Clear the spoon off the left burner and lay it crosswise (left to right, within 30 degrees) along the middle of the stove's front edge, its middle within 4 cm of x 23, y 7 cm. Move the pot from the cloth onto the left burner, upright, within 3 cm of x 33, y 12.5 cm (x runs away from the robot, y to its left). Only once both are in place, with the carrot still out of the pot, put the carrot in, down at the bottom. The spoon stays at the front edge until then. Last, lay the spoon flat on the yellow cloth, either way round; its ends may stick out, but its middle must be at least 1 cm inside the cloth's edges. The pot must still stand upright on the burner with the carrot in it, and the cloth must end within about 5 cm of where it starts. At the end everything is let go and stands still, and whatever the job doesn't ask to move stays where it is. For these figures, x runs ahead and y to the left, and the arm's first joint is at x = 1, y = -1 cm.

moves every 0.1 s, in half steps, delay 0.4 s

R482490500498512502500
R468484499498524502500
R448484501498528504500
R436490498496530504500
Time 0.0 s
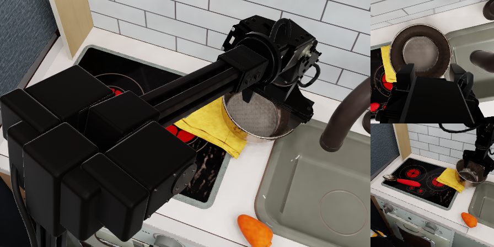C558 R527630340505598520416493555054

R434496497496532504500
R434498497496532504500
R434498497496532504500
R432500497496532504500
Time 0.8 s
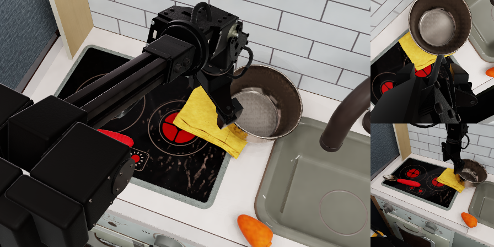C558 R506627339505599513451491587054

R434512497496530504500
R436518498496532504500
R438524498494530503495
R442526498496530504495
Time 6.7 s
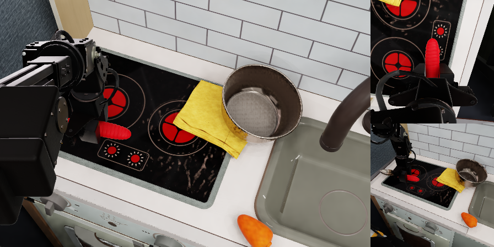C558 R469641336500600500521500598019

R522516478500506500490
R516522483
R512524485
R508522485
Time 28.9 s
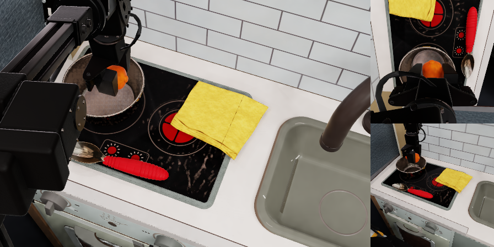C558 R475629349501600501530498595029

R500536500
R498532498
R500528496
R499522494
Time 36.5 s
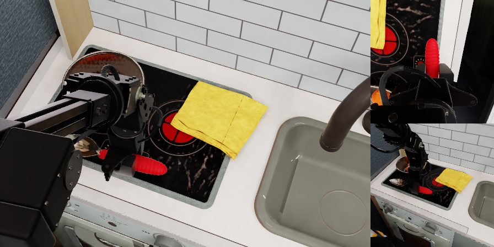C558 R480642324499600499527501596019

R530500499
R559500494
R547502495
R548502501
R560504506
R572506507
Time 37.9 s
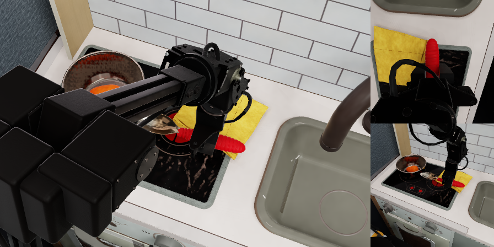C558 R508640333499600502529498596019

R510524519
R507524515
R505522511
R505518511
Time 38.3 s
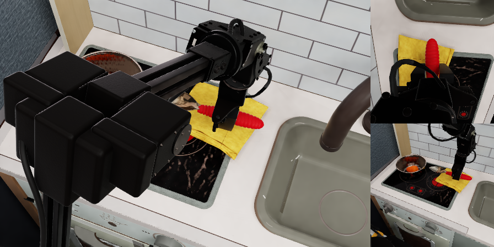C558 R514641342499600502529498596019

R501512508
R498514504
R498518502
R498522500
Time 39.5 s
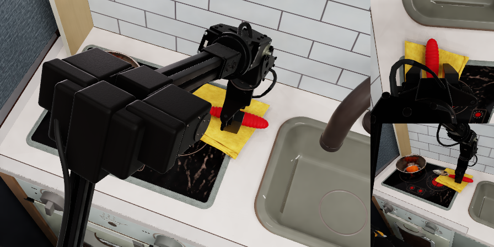C558 R516647346499600501529500596031

hold
hold
hold
hold
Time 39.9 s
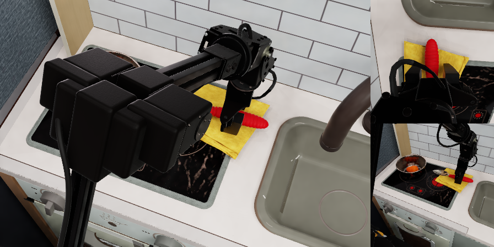C558 R516647346499600500528500596032

R498478500500500500505
R498454500500500500505
R498430482500500500509
R499404472504500498507
R498410460502500498507
R497428451
R499462466
R504484484
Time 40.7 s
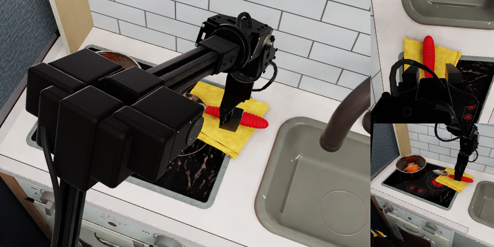C558 R515639344499600499528501596041

R503498492
R501500494
R501500492
R501500492
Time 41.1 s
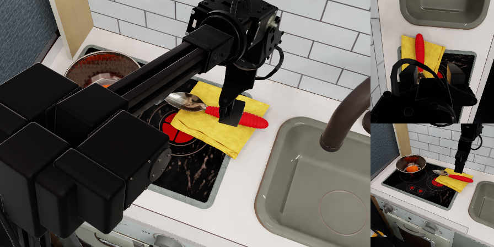C558 R514627339500600501527499596046

R501500494
hold
hold
hold
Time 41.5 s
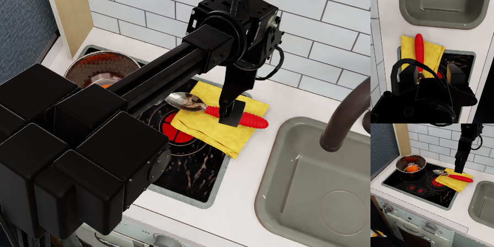C558 R514627338500600501527499596046

hold
hold
hold
hold
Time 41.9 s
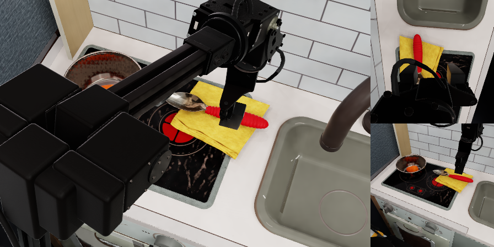C558 R515627338499600500528500596046

hold
hold
hold
hold
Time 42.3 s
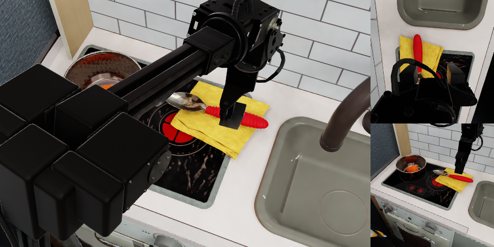C558 R515627338499600500528500596046

hold
hold
hold
hold
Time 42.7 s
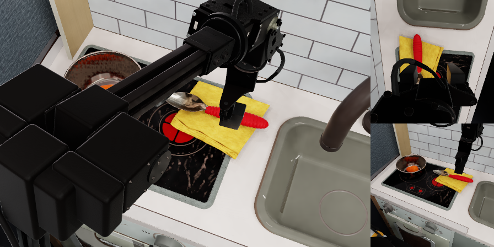C558 R515627338499600500528500596046

done
